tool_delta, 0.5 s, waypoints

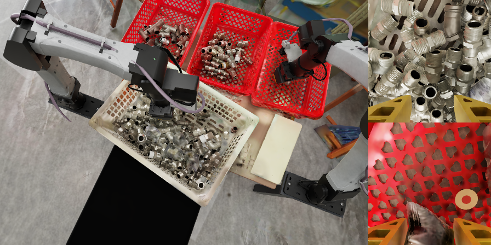R 383 724 382, -5 99 14, 97 2 24, 38. L -52 641 229, 5 100 1, -7 2 -100, 35. Camera 769, 1 96 27, 100 -1 0

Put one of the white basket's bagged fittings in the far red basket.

R493506516497497503517 L490526496499502495501
